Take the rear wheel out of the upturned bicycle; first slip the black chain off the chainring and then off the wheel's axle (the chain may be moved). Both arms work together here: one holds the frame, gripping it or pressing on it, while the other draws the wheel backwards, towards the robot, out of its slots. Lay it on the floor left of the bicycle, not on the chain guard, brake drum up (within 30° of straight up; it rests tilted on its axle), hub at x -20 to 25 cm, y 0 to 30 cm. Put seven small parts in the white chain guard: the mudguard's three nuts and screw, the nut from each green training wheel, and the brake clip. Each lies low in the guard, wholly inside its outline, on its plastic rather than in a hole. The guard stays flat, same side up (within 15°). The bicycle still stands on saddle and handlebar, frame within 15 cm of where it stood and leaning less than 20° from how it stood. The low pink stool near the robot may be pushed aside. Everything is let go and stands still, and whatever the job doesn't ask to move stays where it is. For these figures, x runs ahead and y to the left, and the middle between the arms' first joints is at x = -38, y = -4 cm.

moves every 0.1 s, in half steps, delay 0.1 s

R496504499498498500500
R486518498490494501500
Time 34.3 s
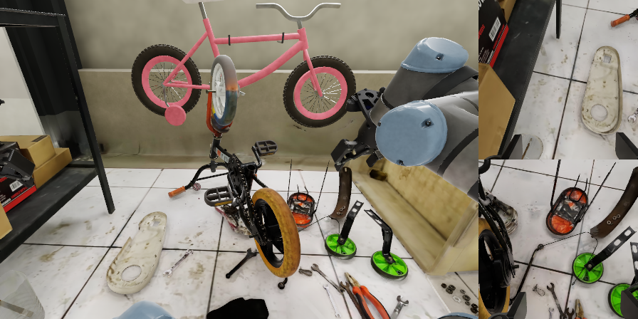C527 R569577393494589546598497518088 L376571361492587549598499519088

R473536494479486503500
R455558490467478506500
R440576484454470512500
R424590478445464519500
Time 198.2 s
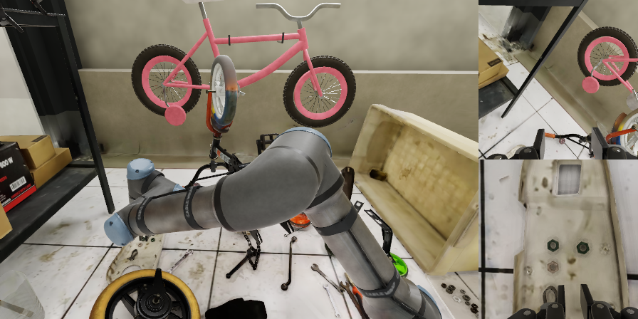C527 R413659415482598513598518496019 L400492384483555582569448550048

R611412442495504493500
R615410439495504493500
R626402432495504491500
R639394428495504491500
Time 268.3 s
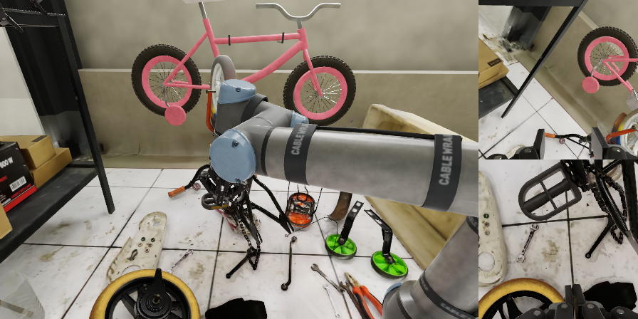C527 R480603390484598512598517488006 L400492384483555582569448550048

R304624565502494502495
R284658564504492503495
R324634551502494502495
R306668549504494503495
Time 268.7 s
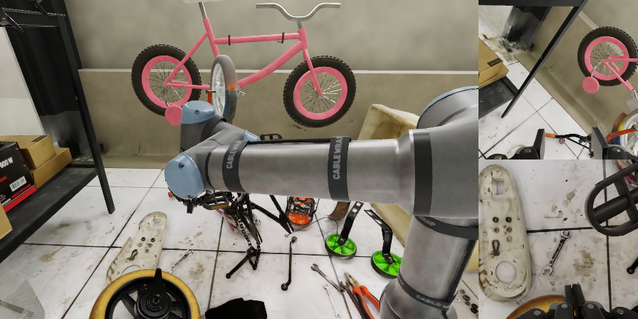C527 R456617398483598513598518491006 L400492384483555582569448550048

R301694542504494503495
R342660531
R341680525502494502495
R354684519502494502495
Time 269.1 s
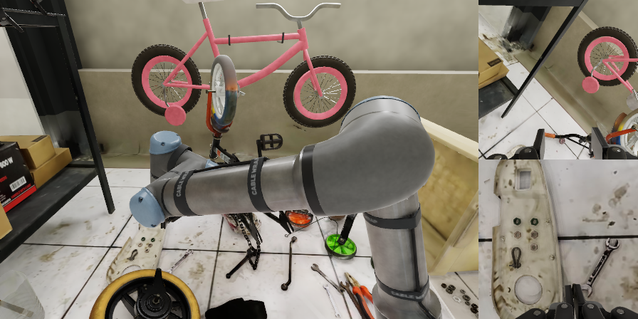C527 R434637404481597514598520494006 L400492384483555582569448550048

R367680513
R394652508
R431608503
R460566501
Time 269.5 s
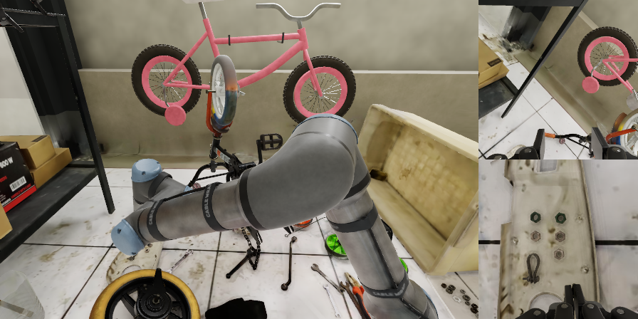C527 R418657406480597514598520496006 L400492384483555582569448550048

R480538501
R492520501
R496512501
R498508500
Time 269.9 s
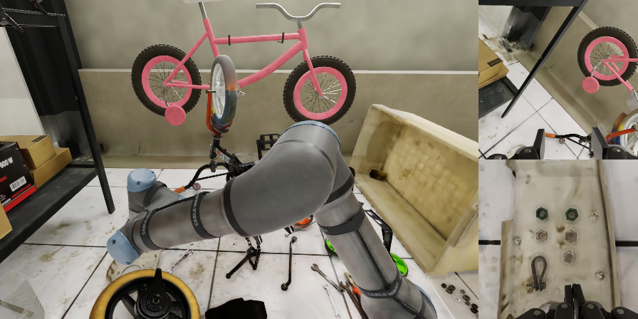C527 R414663406480597514598521496006 L400492384483555582569448550048

R500506500
R500504500
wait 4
R498514502
R496522503
R496528503
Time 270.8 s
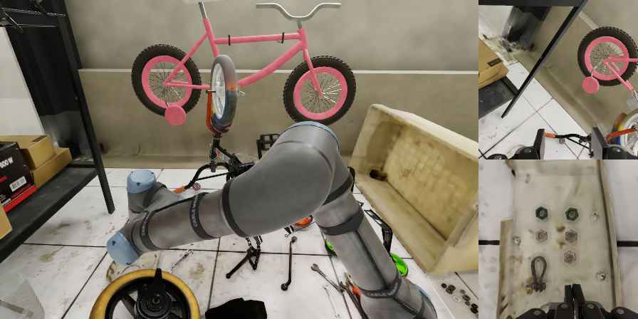C527 R414664406480597514598520496006 L400492384483555582569448550048

R493532505
R495530505
R495528505
R495526505
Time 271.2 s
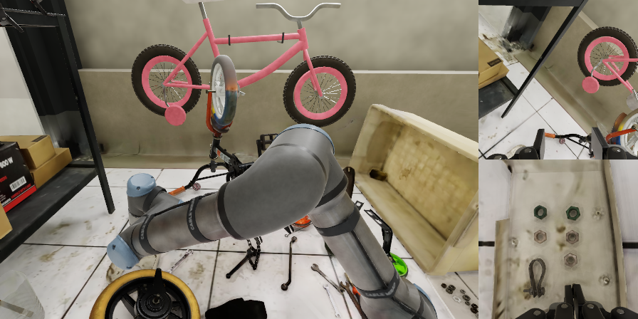C527 R413667406480597514598520496006 L400492384483555582569448550048

R495524505
R497518504
R499512504
R500506502500498500514
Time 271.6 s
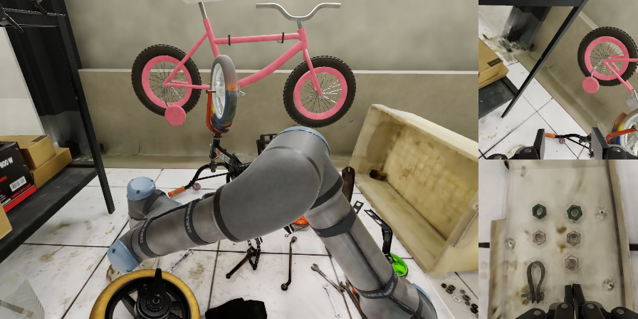C527 R412670406480597514598520497006 L400492384483555582569448550048

R502504502500498500511
R502502502500500500511
R502500502500500500511
hold
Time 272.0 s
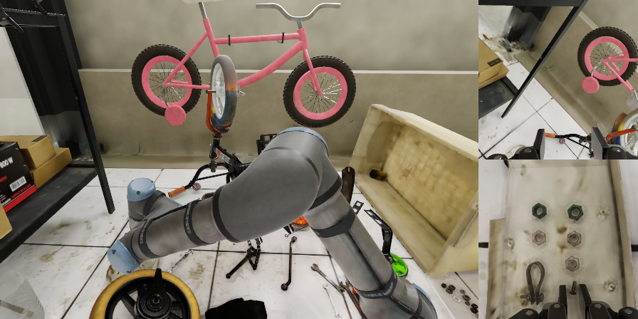C527 R412671406480597514598520497016 L400492384483555582569448550048

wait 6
R506474497
R511450491
R525412481
R538384471
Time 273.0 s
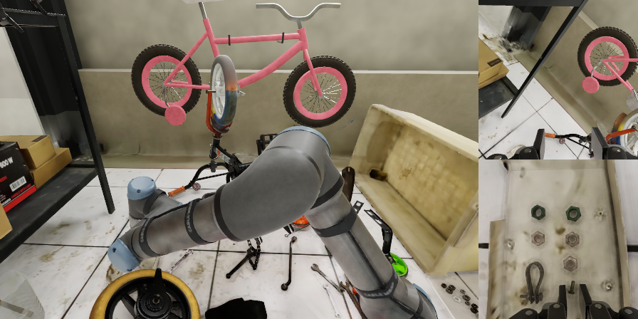C527 R413669407480597514598520497016 L400492384483555582569448550048

R554368459
R563360450
R570356445
R574356443
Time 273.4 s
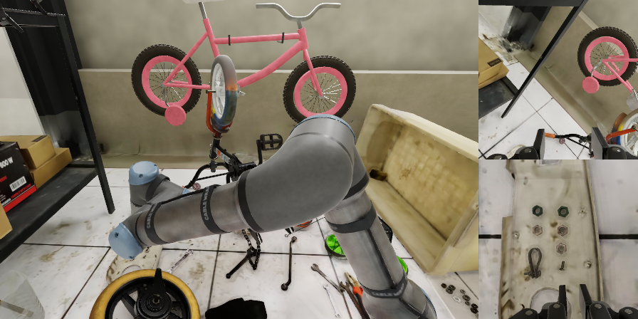C527 R419654403480597514598520497016 L400492384483555582569448550048

R567372448
R561388454
R543420465
R527450477
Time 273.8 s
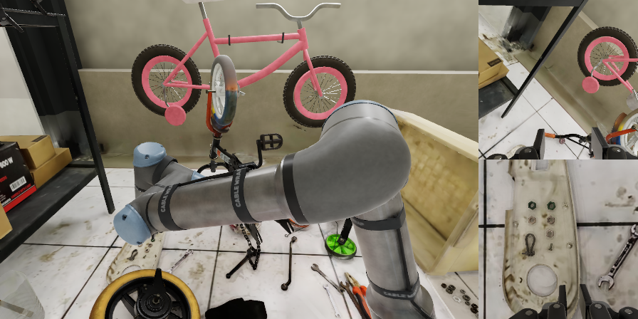C527 R427638397480597514598520497016 L400492384483555582569448550048

R514472486
R507486491
R503492494
R501496496
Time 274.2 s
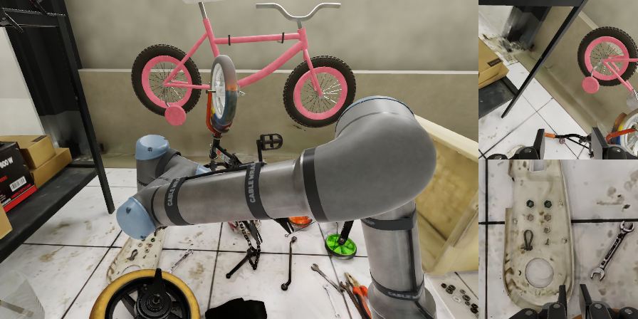C527 R430634395480597514598520497016 L400492384483555582569448550048

R499496496
R499498496
R499498496
R499498496
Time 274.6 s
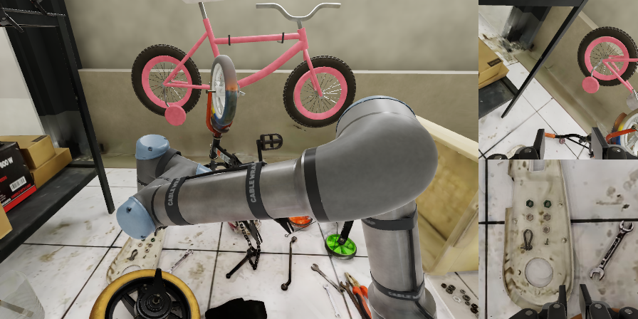C527 R430634395480597514598520497016 L400492384483555582569448550048

R498498498
hold
hold
hold
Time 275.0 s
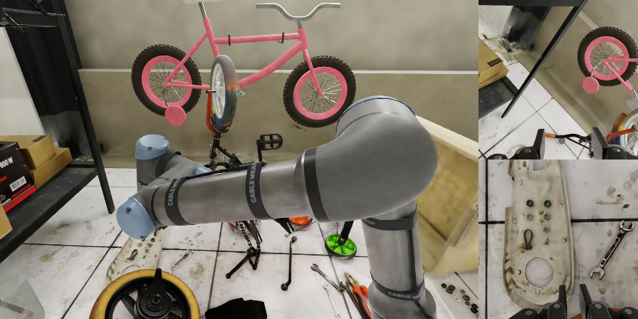C527 R430634395480597514598520497016 L400492384483555582569448550048

hold
hold
hold
hold
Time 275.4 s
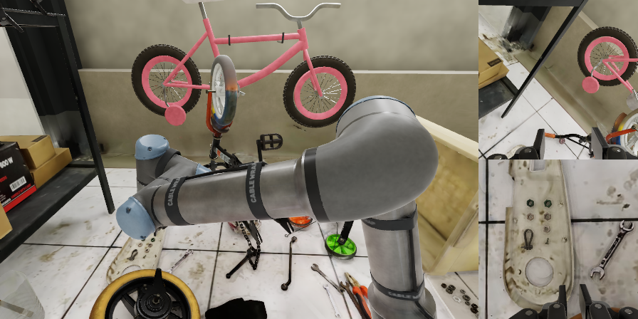C527 R430634395480597514598520497016 L400492384483555582569448550048

done
